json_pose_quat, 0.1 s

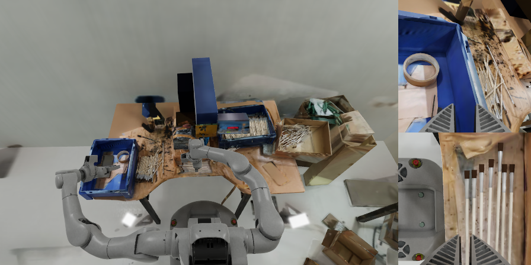R 523 45 39, 1 0 -100, 100 0 1, 11. L 488 544 179, 53 -43 -73, -22 -90 38, 25. Camera -131 34 1445, 56 -1 -83, -2 -100 0
{"right": {"position": [0.523, 0.045, 0.039], "rotation": [0.005, 0.708, 0.706, 0.003], "gripper": 0.011}, "left": {"position": [0.488, 0.544, 0.179], "rotation": [0.218, 0.929, -0.048, 0.294], "gripper": 0.025}}

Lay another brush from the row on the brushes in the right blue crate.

{"right": {"position": [0.522, 0.050, 0.033], "rotation": [0.005, 0.707, 0.707, 0.001]}, "left": {"gripper": 0.026}}
